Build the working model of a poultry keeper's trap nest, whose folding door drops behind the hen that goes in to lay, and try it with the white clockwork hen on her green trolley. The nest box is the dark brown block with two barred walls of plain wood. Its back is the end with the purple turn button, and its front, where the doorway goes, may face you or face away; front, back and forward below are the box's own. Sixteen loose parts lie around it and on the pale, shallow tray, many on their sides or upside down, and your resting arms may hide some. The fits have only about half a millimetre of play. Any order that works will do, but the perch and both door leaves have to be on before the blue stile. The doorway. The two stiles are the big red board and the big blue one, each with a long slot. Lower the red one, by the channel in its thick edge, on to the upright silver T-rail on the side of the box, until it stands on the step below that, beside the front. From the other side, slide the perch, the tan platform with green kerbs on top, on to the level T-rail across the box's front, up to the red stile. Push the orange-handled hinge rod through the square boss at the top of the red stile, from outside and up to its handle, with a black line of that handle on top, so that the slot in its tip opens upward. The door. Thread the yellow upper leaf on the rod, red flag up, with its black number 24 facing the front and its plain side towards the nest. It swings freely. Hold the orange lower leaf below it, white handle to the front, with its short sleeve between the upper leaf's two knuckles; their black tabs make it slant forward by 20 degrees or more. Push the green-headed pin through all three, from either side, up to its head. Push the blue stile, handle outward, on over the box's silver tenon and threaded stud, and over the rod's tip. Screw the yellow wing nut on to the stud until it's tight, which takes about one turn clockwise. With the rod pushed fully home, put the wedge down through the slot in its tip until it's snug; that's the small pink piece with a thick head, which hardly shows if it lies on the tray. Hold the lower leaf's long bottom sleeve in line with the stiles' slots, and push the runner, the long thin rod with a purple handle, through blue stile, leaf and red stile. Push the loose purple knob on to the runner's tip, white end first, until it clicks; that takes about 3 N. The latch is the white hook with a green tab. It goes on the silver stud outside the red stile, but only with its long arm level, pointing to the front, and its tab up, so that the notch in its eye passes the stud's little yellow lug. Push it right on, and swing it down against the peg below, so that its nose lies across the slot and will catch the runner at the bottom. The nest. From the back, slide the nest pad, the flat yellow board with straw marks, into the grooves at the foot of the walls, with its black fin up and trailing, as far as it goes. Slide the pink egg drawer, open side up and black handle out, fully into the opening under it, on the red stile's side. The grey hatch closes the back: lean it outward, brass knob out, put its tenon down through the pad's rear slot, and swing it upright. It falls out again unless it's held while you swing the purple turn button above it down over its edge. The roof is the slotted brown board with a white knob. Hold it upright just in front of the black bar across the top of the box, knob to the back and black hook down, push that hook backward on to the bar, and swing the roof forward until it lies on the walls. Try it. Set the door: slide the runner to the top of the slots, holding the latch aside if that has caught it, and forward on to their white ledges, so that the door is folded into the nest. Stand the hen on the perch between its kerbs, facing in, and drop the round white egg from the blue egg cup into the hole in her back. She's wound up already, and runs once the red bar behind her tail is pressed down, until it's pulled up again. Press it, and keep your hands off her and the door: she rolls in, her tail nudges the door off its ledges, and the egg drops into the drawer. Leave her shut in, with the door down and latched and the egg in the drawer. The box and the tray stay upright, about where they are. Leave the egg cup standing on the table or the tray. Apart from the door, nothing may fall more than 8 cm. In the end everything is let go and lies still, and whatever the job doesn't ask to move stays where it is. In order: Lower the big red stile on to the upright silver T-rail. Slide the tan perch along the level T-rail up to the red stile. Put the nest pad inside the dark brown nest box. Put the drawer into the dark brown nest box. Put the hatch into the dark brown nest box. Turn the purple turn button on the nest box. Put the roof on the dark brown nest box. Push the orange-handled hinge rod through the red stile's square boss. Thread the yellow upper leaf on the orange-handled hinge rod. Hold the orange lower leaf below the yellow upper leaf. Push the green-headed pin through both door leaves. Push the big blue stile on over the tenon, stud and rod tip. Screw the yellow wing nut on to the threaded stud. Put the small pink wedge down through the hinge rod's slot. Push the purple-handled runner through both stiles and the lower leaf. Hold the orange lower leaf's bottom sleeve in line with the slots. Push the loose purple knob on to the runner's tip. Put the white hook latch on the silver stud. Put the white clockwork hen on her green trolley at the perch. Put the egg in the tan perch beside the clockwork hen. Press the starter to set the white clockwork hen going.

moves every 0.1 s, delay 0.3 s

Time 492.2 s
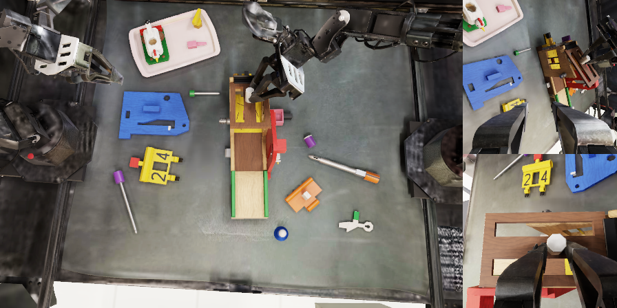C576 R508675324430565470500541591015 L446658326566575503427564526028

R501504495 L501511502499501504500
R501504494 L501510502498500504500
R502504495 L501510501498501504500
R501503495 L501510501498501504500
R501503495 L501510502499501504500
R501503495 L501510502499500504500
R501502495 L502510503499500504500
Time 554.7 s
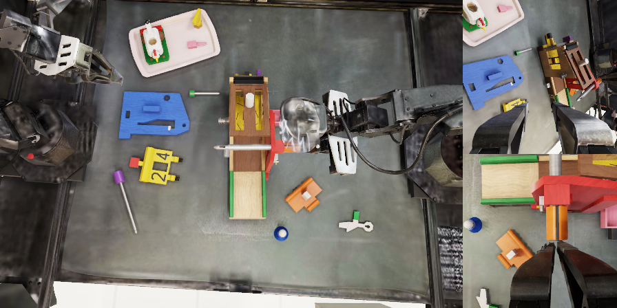C576 R534678298451587499499500600000 L446658325566575503427563526028

L501510502499500504500
L502510502499500504500
L502510502499501504500
L502509501498501503500
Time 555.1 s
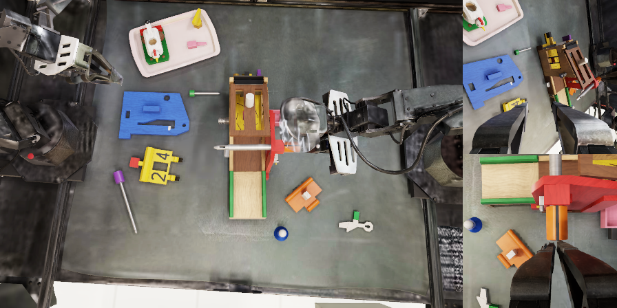C576 R534678298451587499499500600000 L446658326566575503427563526028

L502509502498501503500
L501510502498500504500
R502501500 L501510502499500504500
R501501500 L501510502499500504500
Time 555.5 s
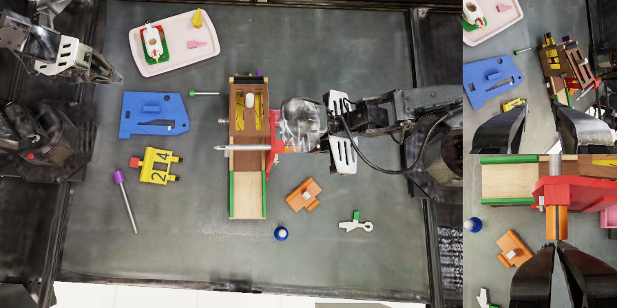C576 R534678298451587499499500600000 L446658325567575503427564526028

R501501500 L501510502499501504500
L502510502498501504500
L501510501498501504500
L501510502498500504500
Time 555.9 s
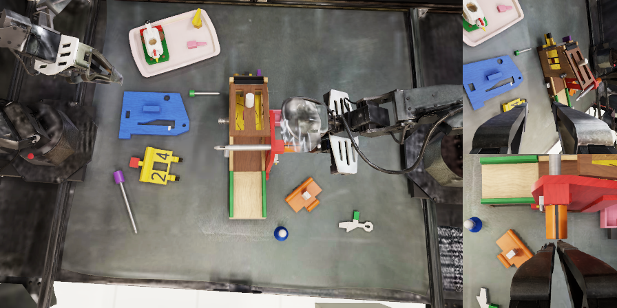C576 R534677298451587500499500600000 L446658326566575503427563526028

L501509502499500504500
L501510503499500504500
L502510502499500504500
L502510502498501503500
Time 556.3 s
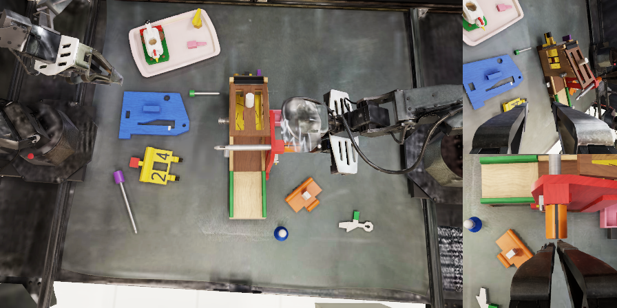C576 R534678298451587500499500600000 L446658325566575503427563525028

L502510501498501503500
L501510502498500504500
L501510502499500504500
L501510502499501504500
